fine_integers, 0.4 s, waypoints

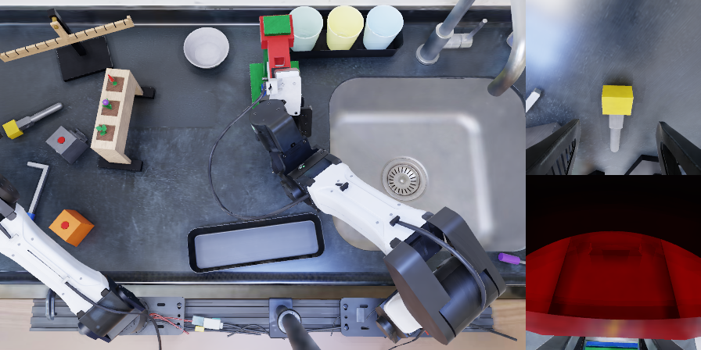R 408 -29 118, 84 6 -53, 8 -100 0, 36. L 367 550 64, 13 -16 -98, 85 53 2, 57. Camera 60 0 885, 24 0 -97, 1 -100 0
40807,-2865,11754,-27186,-1034,-14964,3600,36716,55011,6419,14298,25818,-1151,5717

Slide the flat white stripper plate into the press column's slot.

40842,-2870,11729,-27201,-1046,-14954,6538,36713,55003,6407,14299,25819,-1156,5636
